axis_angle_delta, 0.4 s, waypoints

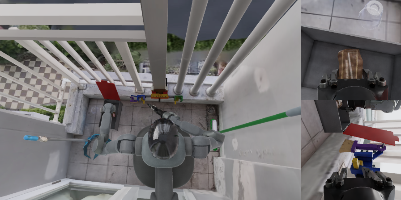R 367 141 290, 54 77 -33, 16 29 94, 35. L 300 553 93, -2 24 -97, 99 11 1, 55. Camera -11 6 1834, 26 7 -96, 4 -100 -7

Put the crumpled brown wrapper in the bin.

right position: 0.0 0.0 0.0; gripper: 3.4
left position: 0.2 0.2 -1.3; rotation: 0.91 -0.31 -0.27 0.3; gripper: 1.4
